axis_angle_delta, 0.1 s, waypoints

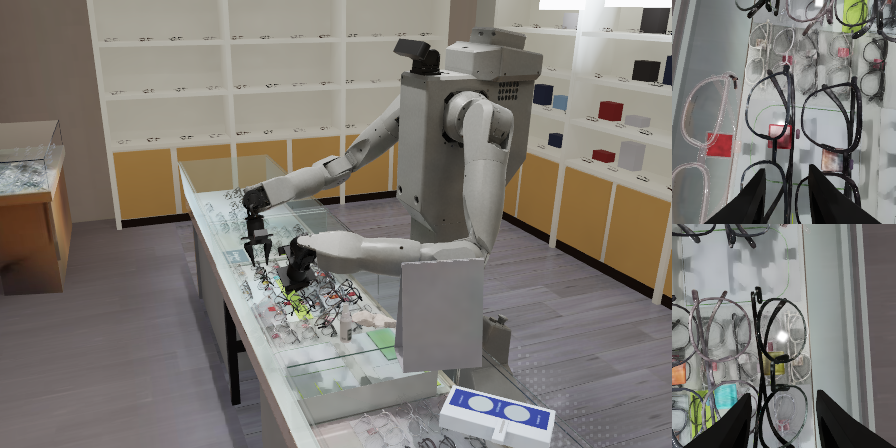R 619 -102 72, 0 43 -90, 100 -4 -2, 40. L 572 113 64, 3 -54 -84, -99 -12 4, 26. Camera 990 1709 877, -31 -89 -34, -94 33 0

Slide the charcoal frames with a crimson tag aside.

right position: -0.4 0.3 -0.9; rotation: -0.60 0.77 0.22 0.6; gripper: 4.1
left position: 0.2 0.1 -0.5; rotation: 0.39 -0.10 0.92 0.2
